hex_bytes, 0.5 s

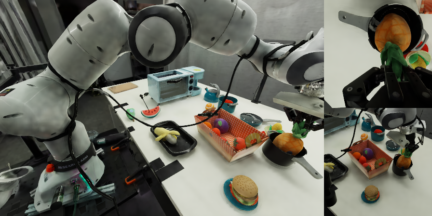R 508 337 392, 20 98 5, -37 3 93, 15. Camera 473, -2 49 87, 100 4 0

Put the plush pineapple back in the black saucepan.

81480D8598047FC809618
